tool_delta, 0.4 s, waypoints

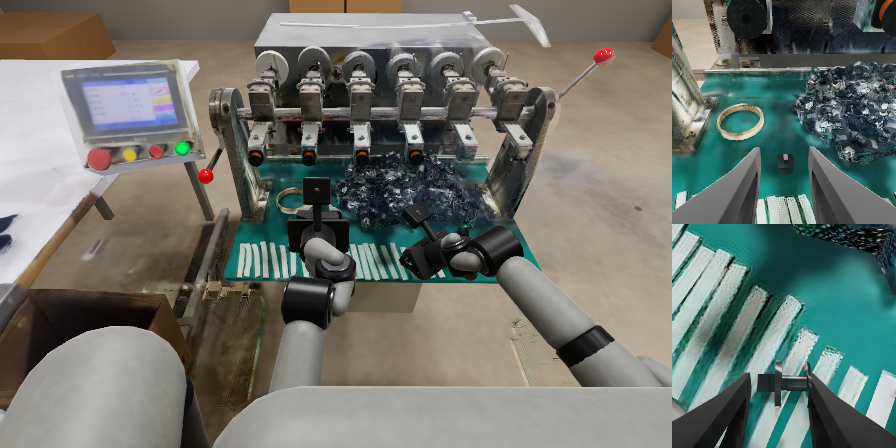R 164 582 466, -39 77 51, 80 1 59, 34. L -28 433 462, 0 22 98, 100 0 -1, 30. Base. Camera 600, 0 71 70, 100 0 0

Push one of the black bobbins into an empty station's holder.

R501501501500500499487 L499500500499499501499 B500500500
